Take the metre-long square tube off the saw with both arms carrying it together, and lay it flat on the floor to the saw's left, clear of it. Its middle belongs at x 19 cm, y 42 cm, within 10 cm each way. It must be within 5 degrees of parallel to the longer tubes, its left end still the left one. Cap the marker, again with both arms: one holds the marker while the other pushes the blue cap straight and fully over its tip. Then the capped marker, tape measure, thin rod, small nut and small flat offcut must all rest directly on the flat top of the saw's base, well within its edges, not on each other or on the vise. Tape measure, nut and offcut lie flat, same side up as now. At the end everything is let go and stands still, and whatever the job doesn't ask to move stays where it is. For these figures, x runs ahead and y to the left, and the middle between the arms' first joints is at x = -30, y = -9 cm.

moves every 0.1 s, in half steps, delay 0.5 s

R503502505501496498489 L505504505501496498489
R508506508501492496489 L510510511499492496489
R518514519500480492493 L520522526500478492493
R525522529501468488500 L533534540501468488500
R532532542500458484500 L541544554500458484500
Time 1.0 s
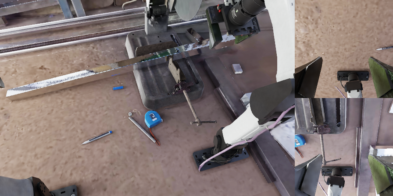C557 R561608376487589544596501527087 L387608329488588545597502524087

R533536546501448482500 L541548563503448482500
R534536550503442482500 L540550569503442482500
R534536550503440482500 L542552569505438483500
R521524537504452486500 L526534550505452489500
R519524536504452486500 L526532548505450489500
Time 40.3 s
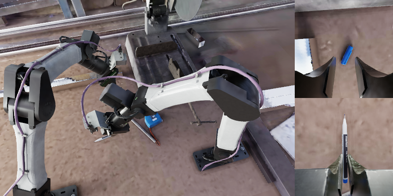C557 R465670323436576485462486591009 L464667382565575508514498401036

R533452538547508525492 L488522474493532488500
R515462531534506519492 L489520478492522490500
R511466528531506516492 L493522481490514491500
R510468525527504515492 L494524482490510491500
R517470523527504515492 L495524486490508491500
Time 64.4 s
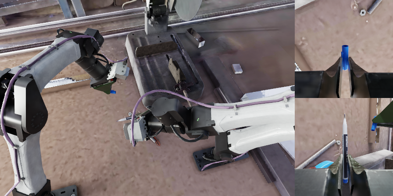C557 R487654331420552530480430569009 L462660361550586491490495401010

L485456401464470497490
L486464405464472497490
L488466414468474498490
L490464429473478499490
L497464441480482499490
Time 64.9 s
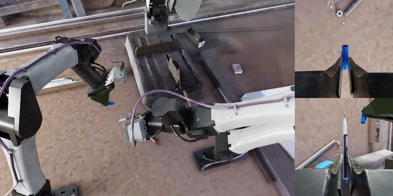C557 R487654331420552530480430569009 L460660346553582480504474403010

L503464451482484499490
L504468453484486500490
L504468462488490499490
L508468469492492498490
L512468476496494499490
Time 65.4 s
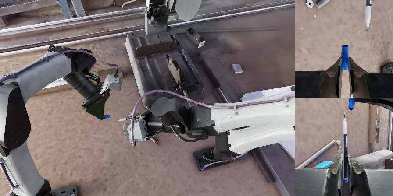C557 R487654331420552530480430569009 L459660333557578472515457411010

L518470478
L518470480
L519472484
L517472490
L513472491
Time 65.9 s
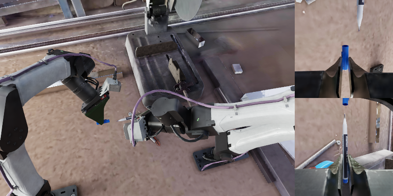C557 R487654331420552530480430569009 L459660329558575470521450416010

L511472490
L506472491
L506472491
L505472491
L505472491
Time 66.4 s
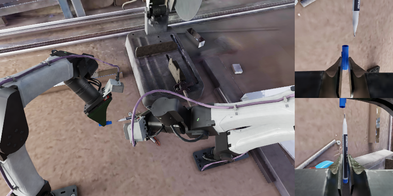C557 R487654331420552530480430569009 L462660328558575468521449417010

L505474491
L502484492
L500494492
L498500493
L497500495
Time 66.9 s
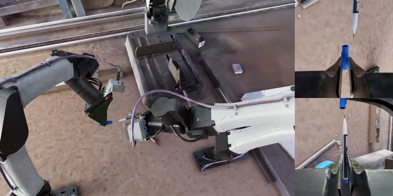C557 R487654331420552530480430569009 L462659328558575470522450416010

L497500495
L499500496
hold
hold
hold
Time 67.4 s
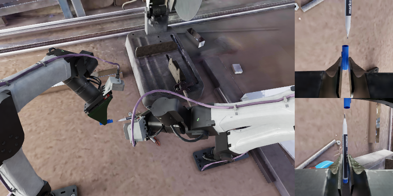C557 R487654331420552530480430569009 L463656327559575471521451415010

hold
hold
L502502501
L506502502
L508504502
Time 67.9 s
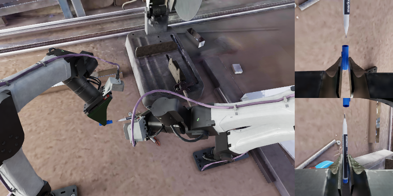C557 R487654331420552530480430569009 L463656326559575470521450416010

L512504503
L515504506
L518504509
L519504513
L516504517
L513504520
L510504523505498497490
L510504523505498497490
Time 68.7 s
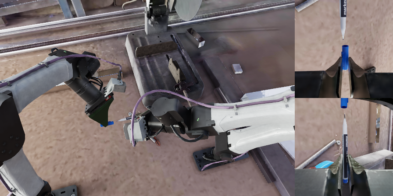C557 R487654331420552530480430569009 L464656325558575469521449417010

L510506523505498497490
L510506523507500498490
L508506523507500498490
L509506521507500496490
L507504519507500496490
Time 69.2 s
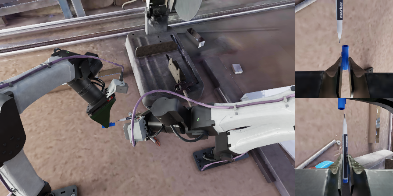C557 R487654331420552530480430569009 L465656324558575468522448418010

R496496499 L507502514505500497490
R494496498 L505500512
R494496498 L502500507
R493496496 L503498505
R493496496 L503498503
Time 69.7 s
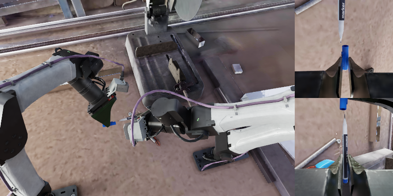C557 R488655332421553531480430569009 L466656326558575468522448417010

R493496496 L503498503
R495496497 L503498503
R492496498
R497500497 L497500495
R501504498 L489504493
R502504499 L487506493498500506490
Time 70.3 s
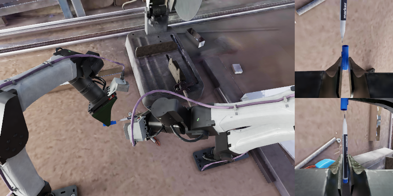C557 R488655332421553531480430569009 L466657327558576469522449417010

R502504499 L487506493498500506490
R502504501 L489506493498500506490
R502504499 L493504494498500506490
R502504499 L499504498498500506490
R502504501 L506504500
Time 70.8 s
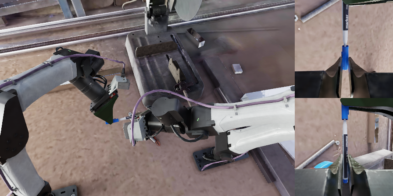C557 R487654332420551530481430569009 L468656328561574471520450416010

R502504501 L516502502
R504504501 L523502508
R503504503 L528502512
R503504503 L528502512
R503504503 L520502510
R505504503 L518504509
R505504503 L516504508
R505504503 L514504508
R503504503 L516504508
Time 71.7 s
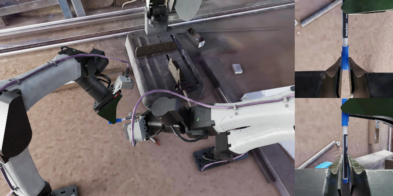C557 R487654331419551529481430569009 L472656328560574470521450416010

R503502503 L519502507
R503502503 L521502508
L519502507
L515502506
L515500506
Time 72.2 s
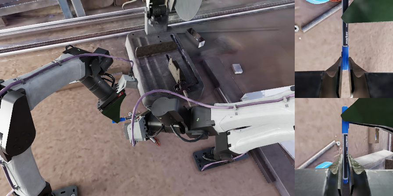C557 R487654331419551530481430569009 L474656329560574470521450416010

L515500506
L515500506
L514500504
L512500503
R497498497 L510498503
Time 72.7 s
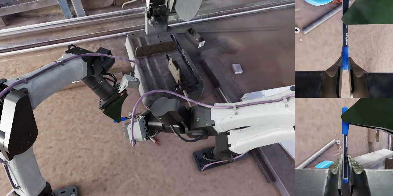C557 R487654332420552531481430569009 L475656330559575470521450416010

R497496497 L508498502
R497496497 L508498502
R495496497 L506498500
R495496497 L506496502
R495494497 L506496502
R495496497 L506496502
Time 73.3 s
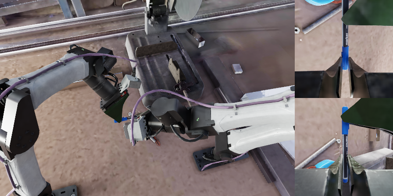C557 R488655332421553531481430569009 L475657330558576470523450417010

R495496497 L504496501
R495494497 L504498501
R495496497 L504498501
R495496497 L504498501
R495496497 L504498501
R495496497 L504498501
R495496497 L500498500
R495496497 L494498498
R495496497 L494498498501500498535
R495496497 L494498498501500498535
L492498498501500498527
R511508511500506494492 L482500489
R517512515500508492492 L476502488494500507500
R517514515500510492492 L477502486494500509500
R517514513500508492492 L477502486494500509500
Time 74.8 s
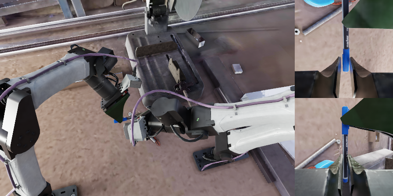C557 R486653330418550528480430568009 L478656331560575472521451415043

R516514510500508492492 L474498487496500507500
R514512510500506492492 L471492492498500506500
R512508509500506494492 L456478501
R508502508501506498492 L444464508
R502498507 L430450513503500505500
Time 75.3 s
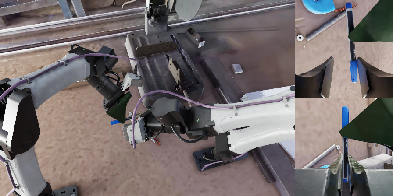C557 R485653330417549527480430568009 L478656331561574471520450416044

R499496504 L424440513507500506500
R498496501 L414448504510494511500
R498496499 L405456493512490516500
R498494501496504501492 L398466487519482522500
R499494504492506500492 L394478480522476525500
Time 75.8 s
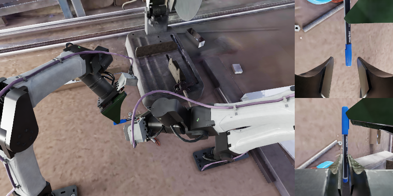C557 R487655331420553529479430569009 L472653332561574470522448418044

R497494503492506500492 L421494479515482523500
R498488508486512498492 L423502492519476522500
R497484510478518496492 L419508501523472523500
R497484510482516497492 L429510502520474520500
R501488511476522496492 L423502509524470519500
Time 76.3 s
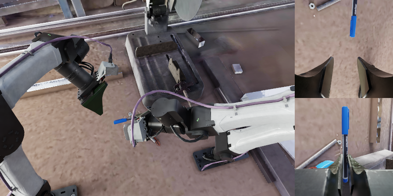C557 R488655331421553530480431570009 L456645332559579482533456416044

R508494510471528492492 L418502511528468518500
R506496510475524491492 L432506507521472516500
R507492512473528493492 L423502509524468517500
R511496511471532492492 L418500511529468516500
R510498509477526492492 L432504507523472514500
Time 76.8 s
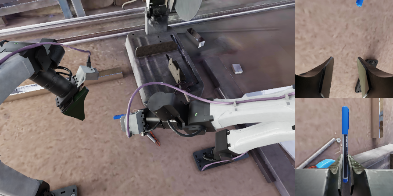C557 R487653334424557532486438577009 L443644329553585497547468418044

R510494511475530493492 L423500511527470514500
R511496511473534493492 L418500511529468514500
R510496511479530492492 L431504509524474512500
R510494511477532494492 L430500513526474511500
R513494512475536491492 L430498514528476512500
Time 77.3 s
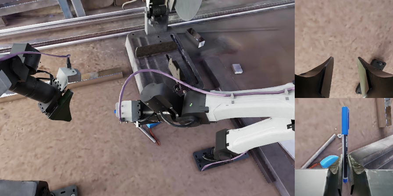C557 R488651337432564535499451587009 L429644327547587517564480426044

R514492518473544493492 L435502512525478509500
R516490519473548493492 L447498513525484509500
R520494518475552493492 L469496517518494509500
R522496518475552491492 L481498516515498506500
R524498525477554492492 L490498516513500506500
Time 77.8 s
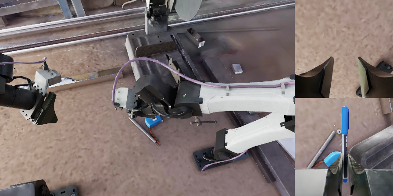C557 R489650340441571538515463592009 L418644326540585533577489437044

R527500530477554492492 L490498514511500505500
R528502534479556492492 L490498514511500505500
R528502534481556493492 L491498512511500505500
R528502536485556494492 L493498511509500505500
R530502537487556494492 L494498509505500503500
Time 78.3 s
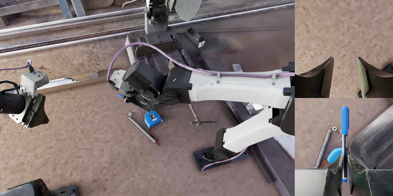C557 R490647346454578544542476587009 L412644326535584541581494442044

R530502537489556495492 L496498507
R529502539491556495492
R529502539493558496492
R529502539495558497492
R531502539497558497492
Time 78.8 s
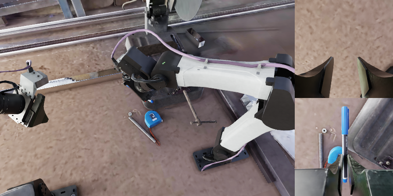C557 R494646354471582549570484570009 L412643327534583544581498442044

R531502537497558495492
R531502537499558496492
R531502537501558496492
R533504540505558497492
R536504543507558496492
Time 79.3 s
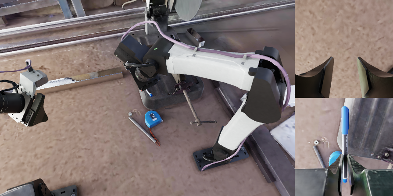C557 R497646363487584553590488542009 L412643328534583545581499442044

R539506556509556496492
R543508565511556497492
R546512576511554497492
R545516578512550495492
R537514562510538494492
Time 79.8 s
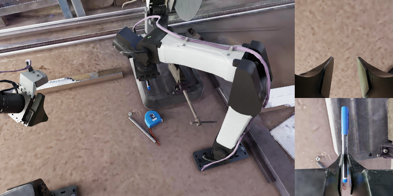C557 R500645372503582557599491508009 L412643328534583545581499442044

R535516561512536495492
R534514567514536495492
R529512562511532497492
R528524557511530497492
R525532548511526497492
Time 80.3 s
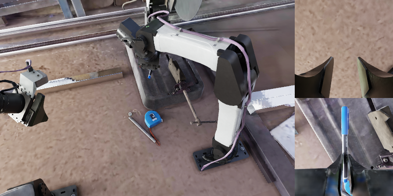C557 R506647387520578559597495475009 L411644328534583545581499442044

R515528537511518497492
R509534527509512496492
R506536518505508495492
R508546510503506495492
R512552503498504491492
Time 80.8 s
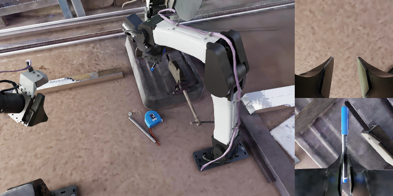C557 R512650397530575559590498456009 L411644328533583545581499442044

R515552500496504491492
R512544501498504491492
R513544499498502491492
R513544497496502491492
R514542495496502491492
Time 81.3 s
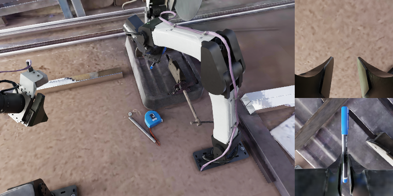C557 R511654401532572561588502452009 L411644328533583545581499442044

R513538497496502491492
R514538495496502491492
R514534495496502491492
R514532493494502490492
R516528494495502488492
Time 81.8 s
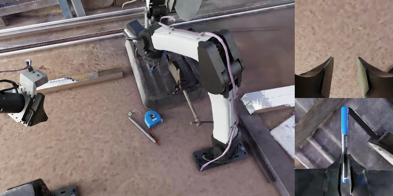C557 R511658402532572562587503452009 L411643328533583545581499442044

R514528493495502488492
R514526493494502490492
R516526494494502490492
R514522493496502491492
R512516493498502493492
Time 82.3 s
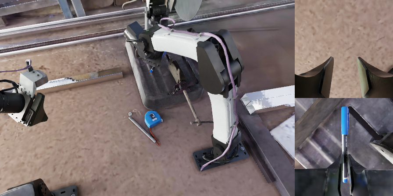C557 R511659402531572562587503452009 L411643328533583545581499442044

R507508496
R507506496
R507506496
R507506496
R505506495
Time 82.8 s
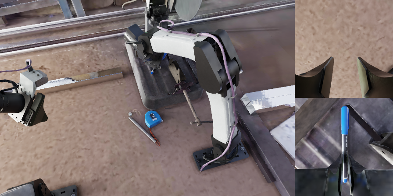C557 R512661402534572561587500451009 L411643328533583545581499442044

R505504497
R505502497
R503502497
R503502497
R503502497
R503502497
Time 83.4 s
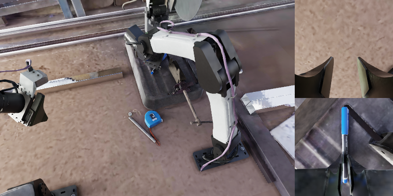C557 R512662402534571561587501450009 L411643328533583545581499442044

R503502497
R503502497
R503502497
R503502497
R503502497
R503502497
hold
R503502497
R501502496
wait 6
R501502498496498499515
R501502498498498499515
R501502498498498499513
hold
R496502501
R496502501
R496502501
R495494503
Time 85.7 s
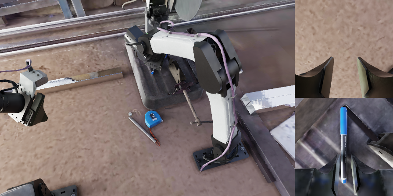C557 R513662401536571561587499450022 L411643328533583545581499442044

R493486502
R493464504501500504500
R490442508
R486420507502498507500
R476400512507498512500
R468416489507490514500
R462432465502482515500
R458452441500472516500
R450460423499464520500
R448462432500466523500
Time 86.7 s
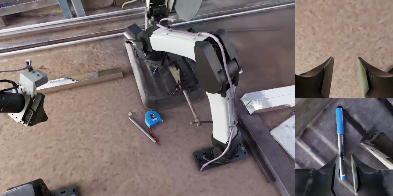C557 R514657400538571559587493451023 L411643328533583545581499442044

R446462440503462528540
R445462444506460533540
R446460455508464531540
R438452454510460534523
R432454451511458536516
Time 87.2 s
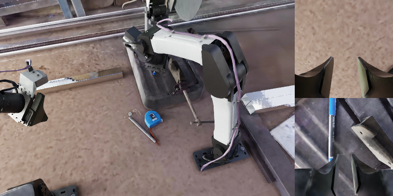C557 R515657387534576555592484465023 L411643328533583545581499442044

R439458459510464534500
R438456454512460534500
R434456451513458537500
R439458457512464534500
R436454454513460537500
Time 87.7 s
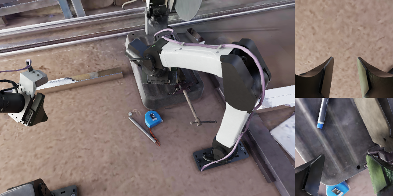C557 R515659373521580556598484487083 L411643328533583545581499442044

R433456449515458537500
R438460454514464535500
R432466453513462537500
R430472461515462537500
R434478460513464537500
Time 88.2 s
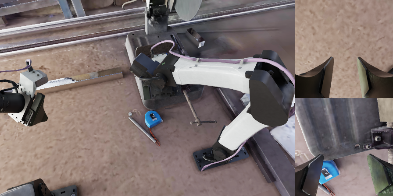C557 R514660361505582557599486510083 L411643328533583545581499442044

R430476469513468537500
R425474480514474539500
R426474484513476539500
R426470489512480540500
R427464495512484540500
